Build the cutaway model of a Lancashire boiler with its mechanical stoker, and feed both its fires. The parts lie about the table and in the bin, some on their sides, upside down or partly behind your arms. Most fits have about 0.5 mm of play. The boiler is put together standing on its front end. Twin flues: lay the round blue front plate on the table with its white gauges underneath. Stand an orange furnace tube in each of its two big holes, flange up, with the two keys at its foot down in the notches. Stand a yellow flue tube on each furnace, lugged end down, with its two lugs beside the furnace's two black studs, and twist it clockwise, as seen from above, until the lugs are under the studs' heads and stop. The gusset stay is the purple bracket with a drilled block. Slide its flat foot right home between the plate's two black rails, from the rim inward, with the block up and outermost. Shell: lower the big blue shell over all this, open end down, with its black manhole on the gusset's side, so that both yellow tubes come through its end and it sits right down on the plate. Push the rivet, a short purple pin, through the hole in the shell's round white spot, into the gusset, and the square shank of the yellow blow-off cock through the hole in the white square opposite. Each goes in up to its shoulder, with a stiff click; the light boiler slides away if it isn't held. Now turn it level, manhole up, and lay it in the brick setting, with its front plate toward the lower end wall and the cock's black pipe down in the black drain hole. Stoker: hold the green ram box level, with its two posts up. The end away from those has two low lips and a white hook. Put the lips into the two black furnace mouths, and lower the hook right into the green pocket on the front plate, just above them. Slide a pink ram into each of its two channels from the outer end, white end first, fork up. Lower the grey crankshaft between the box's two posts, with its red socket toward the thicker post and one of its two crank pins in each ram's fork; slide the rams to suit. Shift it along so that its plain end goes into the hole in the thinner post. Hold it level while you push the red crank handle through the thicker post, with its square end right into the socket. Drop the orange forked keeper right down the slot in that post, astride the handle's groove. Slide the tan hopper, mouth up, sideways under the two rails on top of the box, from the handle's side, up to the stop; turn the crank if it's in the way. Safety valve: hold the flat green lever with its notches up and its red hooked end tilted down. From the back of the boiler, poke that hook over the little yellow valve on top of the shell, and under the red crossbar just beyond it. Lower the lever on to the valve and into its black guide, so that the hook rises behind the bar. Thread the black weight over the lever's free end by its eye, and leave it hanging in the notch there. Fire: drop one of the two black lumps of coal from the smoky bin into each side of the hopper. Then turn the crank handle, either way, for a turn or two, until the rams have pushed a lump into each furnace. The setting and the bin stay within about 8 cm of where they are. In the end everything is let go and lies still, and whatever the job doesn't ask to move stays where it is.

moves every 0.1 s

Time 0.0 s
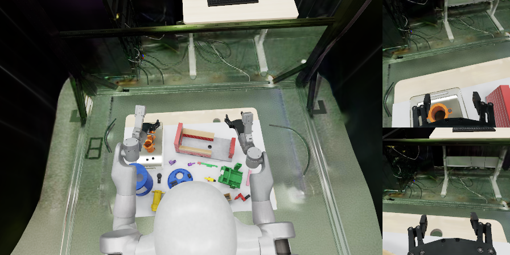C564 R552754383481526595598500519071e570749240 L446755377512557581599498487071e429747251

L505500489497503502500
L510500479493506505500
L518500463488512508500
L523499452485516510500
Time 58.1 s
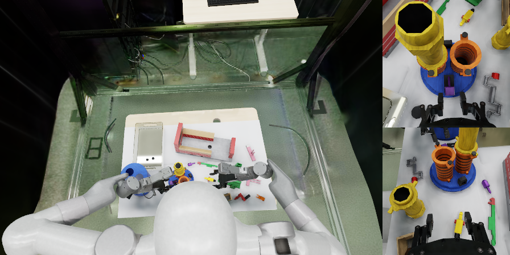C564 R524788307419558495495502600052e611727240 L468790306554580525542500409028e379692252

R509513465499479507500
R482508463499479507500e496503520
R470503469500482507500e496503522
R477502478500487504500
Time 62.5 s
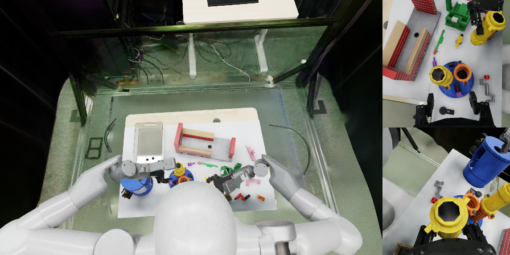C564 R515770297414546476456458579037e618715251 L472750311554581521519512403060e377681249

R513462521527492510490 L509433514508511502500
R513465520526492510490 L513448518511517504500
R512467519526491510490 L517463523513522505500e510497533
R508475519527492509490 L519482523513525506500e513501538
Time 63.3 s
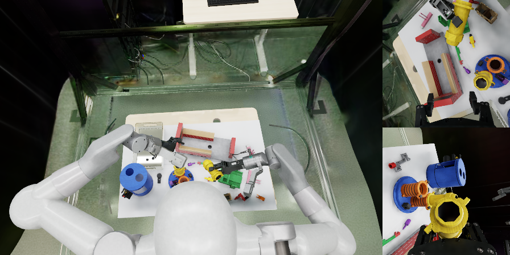C564 R520752312407536488463408514037e616719249 L485732329553583516455544422060e387678272

R497496514523495507490 L518511520512524506500
R498498513525494506490 L514510516509518505500
R497498513526494507490e493509504 L510509511506513504500
R496497515528494508490 L505505506503507502500
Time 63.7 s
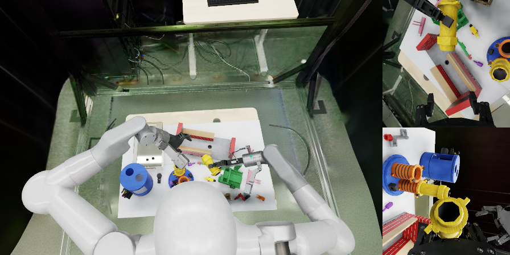C564 R519752316405532493470406482037e616719251 L490735336552585514436549441060e393677280

R496496517529495508490 L501502501
R495497517531495508490e501496510
R494498515529495507490e502494512
R494500514528496505490
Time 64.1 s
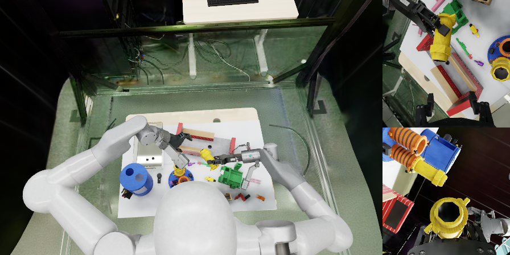C564 R517751323403523498482420442037e615720254 L490735336551585514435549442060e393677281

R491499515528497506490
R487499514528497506490
R486499514529498505490
R483498513529499505490
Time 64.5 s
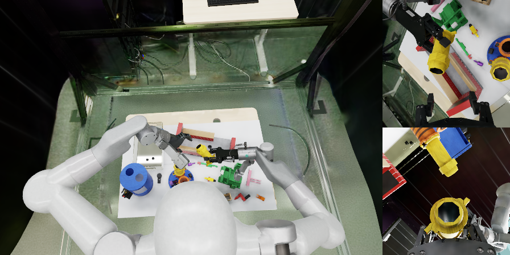C564 R513751329401516503489450414037e611723256 L490735336551585513435549442060e393677281

R481498512529499506490 Le500494500
R479498512529499506490 Le500493500
R479498513529500505490e488507513
R479498512528500505490e490503516
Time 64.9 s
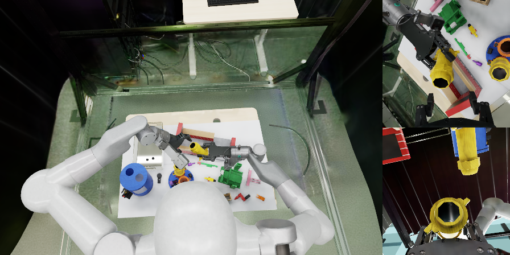C564 R505750334400506507492490401037e605728259 L490736335551585513435548441060e393676281

R480499511527499504490
R484499509521499503490
R488498508516500503490
R493499505509500502490e499496510
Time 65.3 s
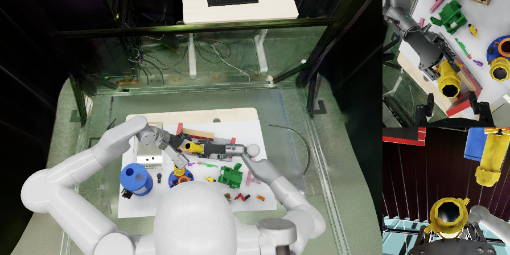C564 R499750337400499507493517402037e601730263 L490735336551585513435548441060e393676281

R496499502e503494508
hold
hold
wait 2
L505508501
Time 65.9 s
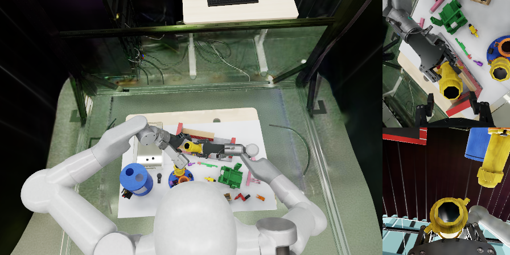C564 R499750337400499507493519402037e602729265 L490736336551585514435549442060e393676281

L508514502
L506513500
L505511500500499501500
L505511501
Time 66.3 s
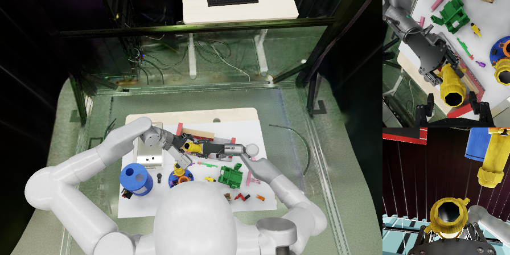C564 R499750337400499507493519402037e602729265 L493740337551585515435549441060e395677283

L505511499
L503509499
L503508500
L503508500
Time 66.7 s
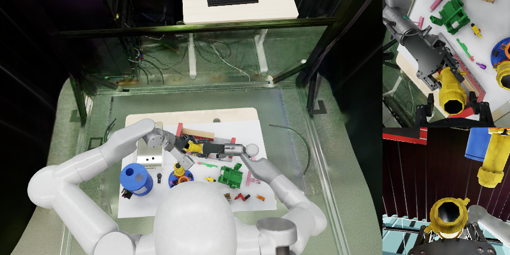C564 R499750337400499507493519402037e602729265 L495742337551585514435549441060e396678284

L504508500
L504508500
L502506500
L500503500
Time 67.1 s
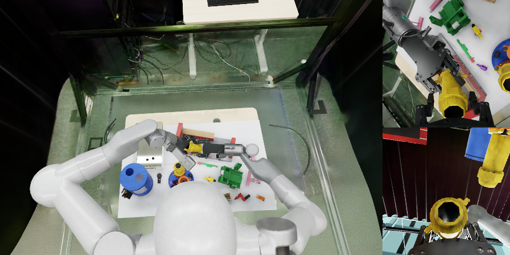C564 R499750337400499507493519402037e602729265 L496744337551585514435549441060e397679285

hold
hold
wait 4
L500501500499500500460
L500501500499500500460
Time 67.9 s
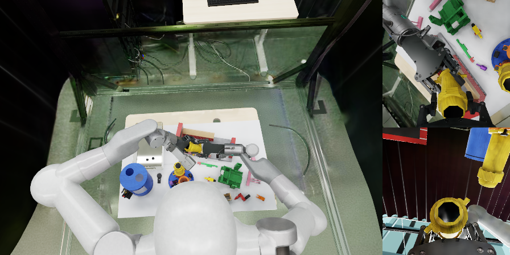C564 R499750337400499507493519402037e602729265 L495745337551585514435548441047e397679285

L500500499500500500460
L500500499500500500460
L501500499500500500460
L501500499500500500460
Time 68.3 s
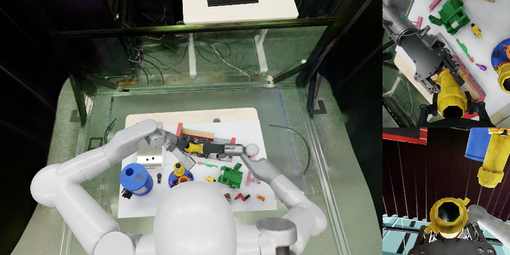C564 R499750337400499507493519402037e602729265 L495745337550585514435548441044e397679285

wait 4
R500499500500500500517
R500500500500500500517
R500500500500500500515
R501500500499500500505
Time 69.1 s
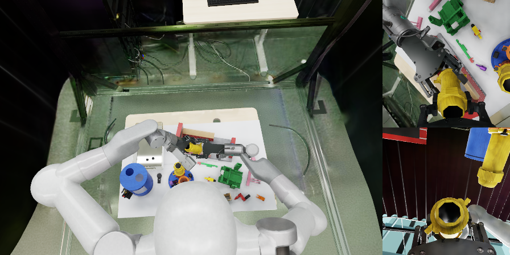C564 R499750337400499507493519402052e602729265 L496745337550585514435548441044e397679285

hold
hold
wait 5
R509500499 L491491499
R519500499 L483483497499500501490
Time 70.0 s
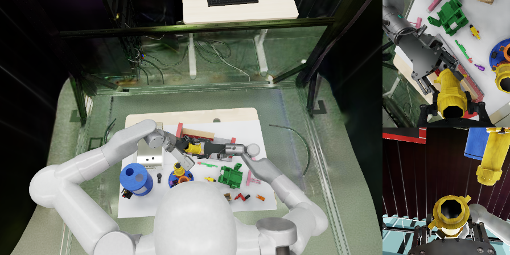C564 R501750337400499507493518402053e603728265 L494743336550585513435547440044e396678283

R525501498501500498500 L471469496500499503490
R526502497500500497500e519481499 L464461494500499503490
R513501493500498490500e522474504 L458455494500498503490
R499500490500495482500 L456455493500498504490
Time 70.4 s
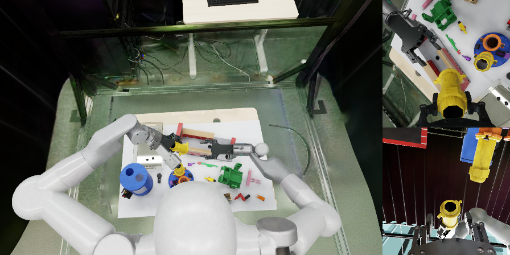C564 R508751335401509505497518402053e609721265 L479729332546588511434542438044e389672275

R491497489501492477500 L464474480498496511490
R490499491501491474500 L473495466495493518490
R497507498501491473500e503471528 L485502451494493520490e503474496
R505517503501491473500e498471533 L492499445494494519490e507464497
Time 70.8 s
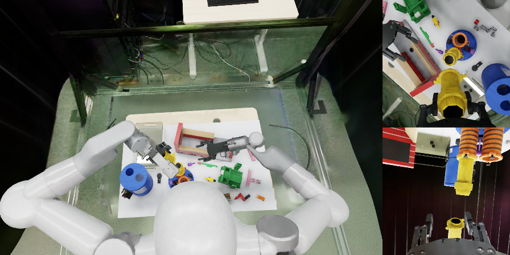C564 R507754332411545493515515402053e612711273 L469726317524597507434521428044e388665271

R506534497501491471500 L500502445495495517490
R499543488501491472500 L505507450496496516490
R493551478501491473500 L512521467496497512490e526475521
R490554476501491474500 L516533485498498509490
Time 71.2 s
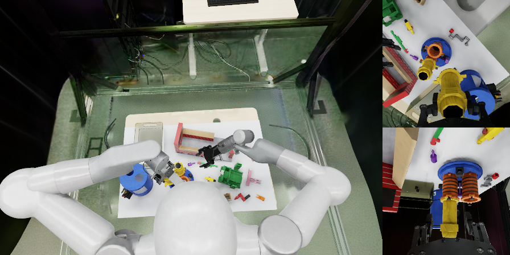C564 R506773326436576485530507405053e607698287 L473732300505600502436505423044e396654277

R484555477500492480500 L518544501499499505490
R480552482501494485500 L521549509
R483542487500496491500e467501523 L520549512e532510530
R486530490500497494500 L519546511498500502490e532510528
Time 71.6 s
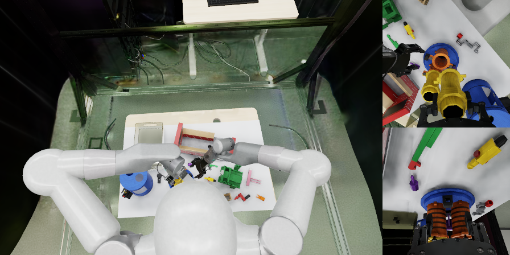C564 R500791320453586481537500407053e594696299 L481750304502600501437503423044e407658289

R494516497501499497500 L514541511
R497506498 L514540510
R500502499e493486508 L508532505
Re491481510 L503525501
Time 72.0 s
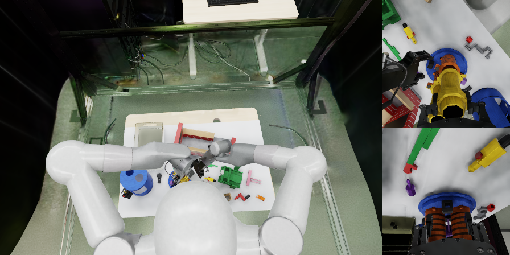C564 R498794319453586481537500407053e591695301 L486764308501600501437501423044e415664297

R502501502 L500513500
L500505499
hold
hold
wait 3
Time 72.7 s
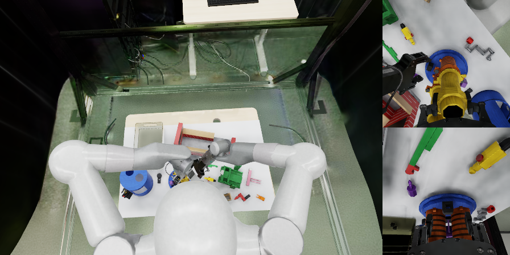C564 R498794319454587481538500407053e589692302 L486766308501600500437501423044e416666297

R498504500500500500483
R496508499500500500483
R494511497500500500488e487496507
R495511496e485492509
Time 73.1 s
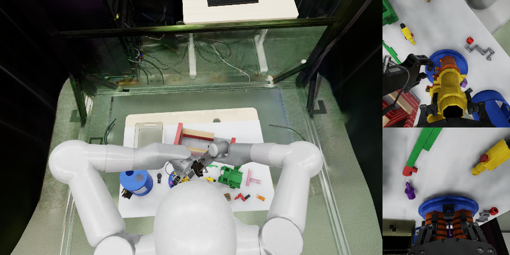C564 R496797318453587482537501407037e587692304 L486766308501600500437501423044e416666297

R498509499
R499505500
R498504498
R497506497e487492506
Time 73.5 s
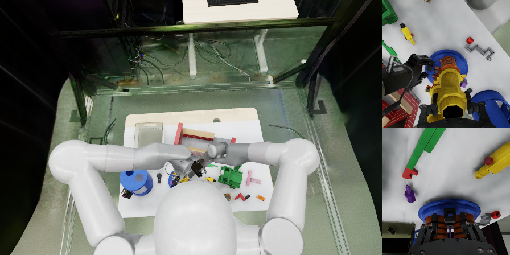C564 R495799318453587482538501407037e583691305 L486766308501600500437501423044e416666297

R497508497e485491507
R499507500
R499504500
R499502499
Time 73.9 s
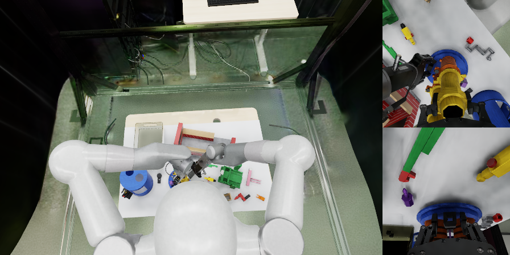C564 R495801318454587482538501407037e580689307 L486766308501600500437501423044e416666297

hold
hold
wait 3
R500500499499500500463
R500500499500500500463
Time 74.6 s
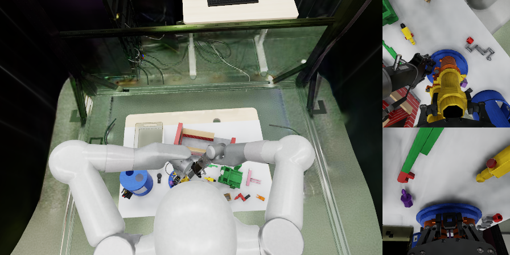C564 R495802318454587482538500407022e580689307 L486766308501600500437501423044e416666297

R500500500500500500476
R500500500500500500481
R500500500500500500481
R500500500500500500481
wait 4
L499502500
L499505501500499499490
L499507500
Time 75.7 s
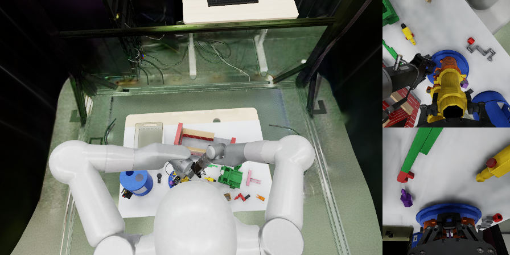C564 R494802317454587482538501407020e580689307 L486767308502600501437501422044e416667297

L499508500
L499508500
L499508500
L499505499
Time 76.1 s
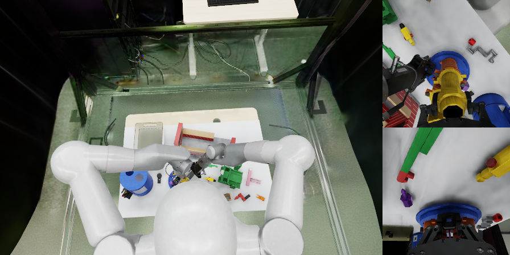C564 R494802317454587482538501407020e580689307 L486770308502600500437501422044e416668298

hold
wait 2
L500501501499506500490
L499500501499512500490
L499500501500515500490
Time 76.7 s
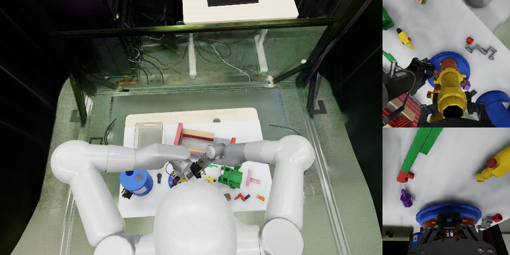C564 R494802317454587482538501407020e580689307 L486770308502600499429501430044e416667298

L499500500500515500490
L499500500500515500490
L499500500500514500490
L500500500500514500490
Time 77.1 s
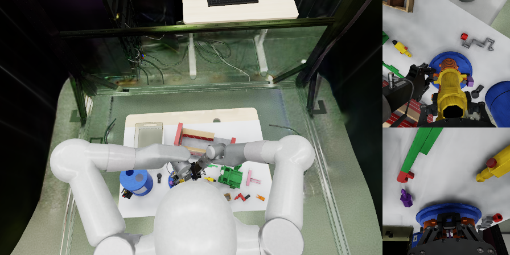C564 R494802317454587482538501407020e580689307 L486770308502600499416501446044e417665298

L500500500500515500490
L500500500500515500490
L500500500500514500490
L500500500500508500490
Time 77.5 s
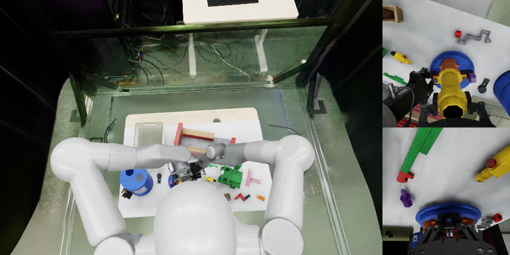C564 R494802317454587482538500407020e580689307 L486770308502600499407501463044e418663298

L500500500
hold
hold
L500500500501501500514
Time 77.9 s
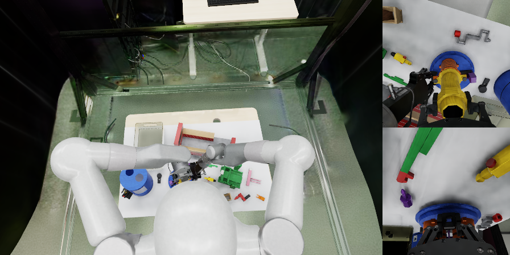C564 R494802317454587482538500407020e580689307 L486770308502600499407501464044e418663298

L500500500501501500509
L500500500500501500508
hold
hold
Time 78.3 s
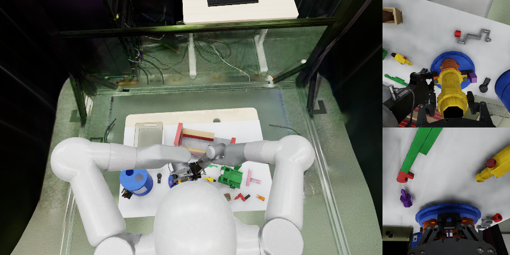C564 R494802317454587482538500407020e580689307 L486770308502600499406502465053e419663298

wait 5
R500500500500500500514
R500500500500500500511
R500500500500500500509
hold
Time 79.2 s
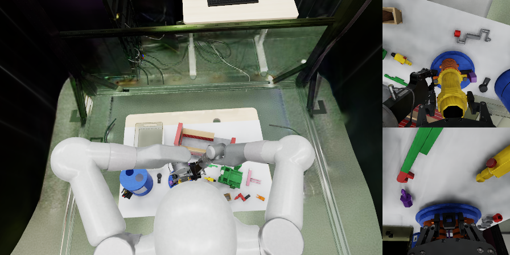C564 R494802317454587482538501407029e580689307 L486770308502600499406501465053e418663298

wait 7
R505492502 L500492500
R509484504 L499483500
R515481506501503498500 L501477502
R518483504500506497500 L501477502
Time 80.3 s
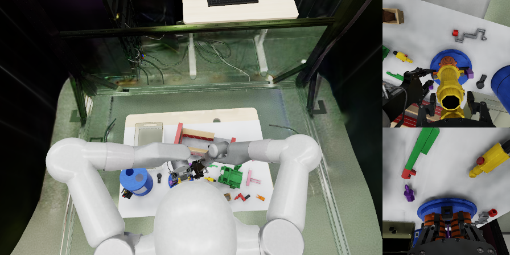C564 R498796318455588483536500407029e584685305 L485764308501600498406501465053e417660296

R525493498500514495500 L501486501
R531502494501521492500 L501495501e503490498
R536507488500524490500 Le505491500
R537507488500526490500
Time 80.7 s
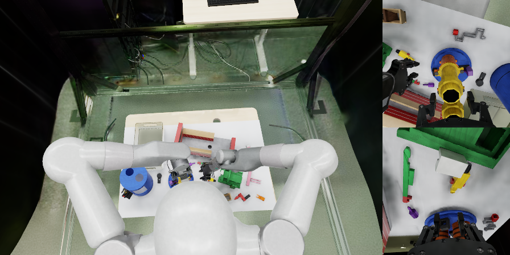C564 R511797317463593497505499400029e594684301 L486761308502600499406501465053e418656295

R536508487500526491500
R534508486499524491500
R526506489499518493500
R518504493500513495500
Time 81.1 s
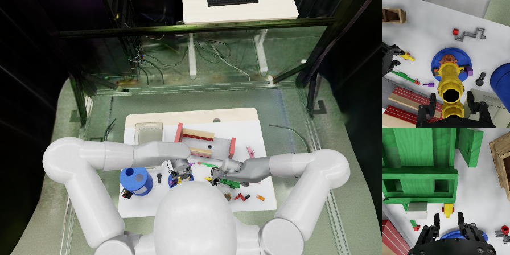C564 R524800313474596507475500403029e603687295 L486761308502600499406501465053e418656295

R509502496500507498500
R503500497 Le503495500
Le503495500
hold
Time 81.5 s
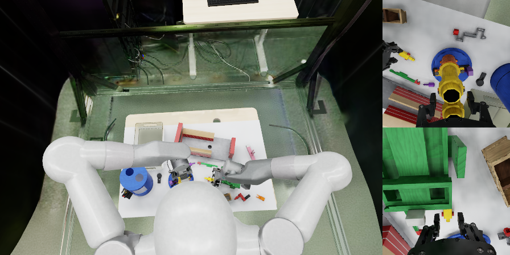C564 R525800312476597508471500404029e604688293 L486761308502600499406501465053e419655295

hold
hold
R498507501
R496512502
R496514501
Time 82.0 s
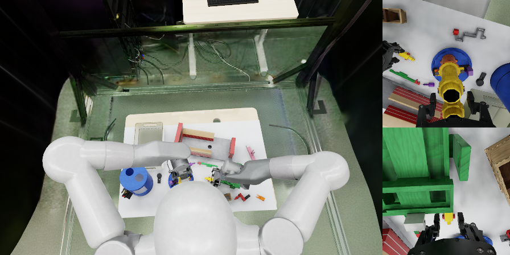C564 R524803313476597508471500404029e603689294 L486761308502600499406501465053e419655295

R497511500
R498510500
R498509500
R498509500
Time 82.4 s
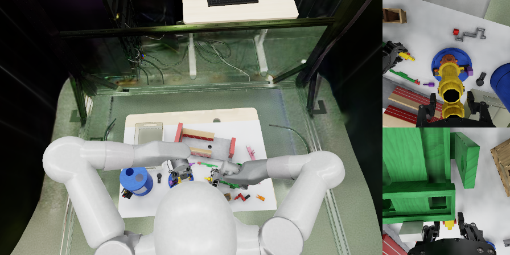C564 R523806313475597508471500404029e601691295 L486761308502600499406501465053e419655295

R499508499
R499508499
R499506500
R500503500
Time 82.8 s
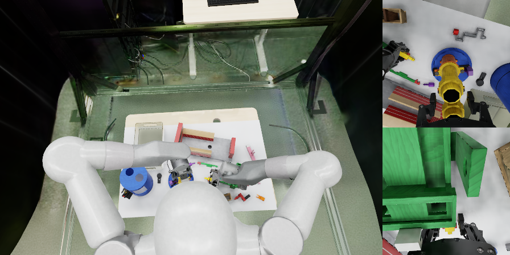C564 R523809314476597508471500404029e600692296 L486761308502600499406501465053e419655295

hold
hold
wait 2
R500501499500499500470
R500501499500499500470
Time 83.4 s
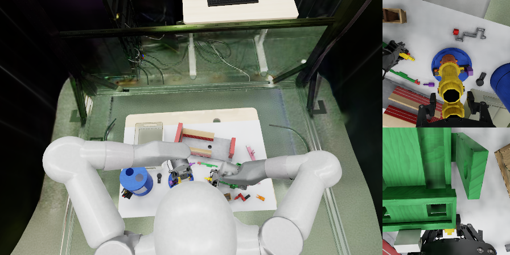C564 R523809313475597508471500404017e600692296 L486761308502600499406501465053e419655295

R500500500500500500481
R500500500500500500485
R500500500500500500485
R500500500500500500485
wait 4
R500492500
R500484500
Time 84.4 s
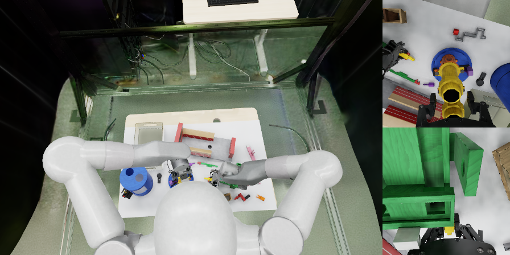C564 R523807313476597507472500404015e600692296 L486761308502600499406501465053e419655295

R498478499500499500490
R494476498501498500490
R484485487501492500490
R475495477500486500490
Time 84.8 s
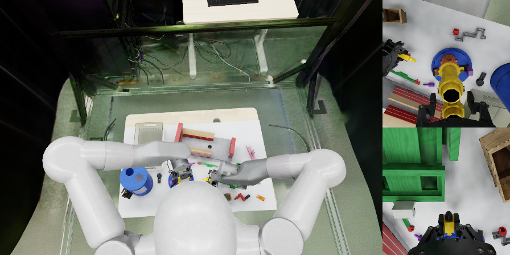C564 R519801309475597506479501402015e600689296 L486761308502600499406501465053e419655295

R470502470500483500490
R470504470500484500490
R482511479499490500490
R493517491499496500490
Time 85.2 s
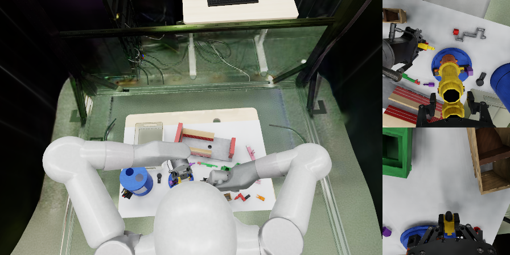C564 R510803300474597501497501400015e592691301 L486761308502600499406501465053e419655295

R500513498
R499505498
hold
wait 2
R499503500
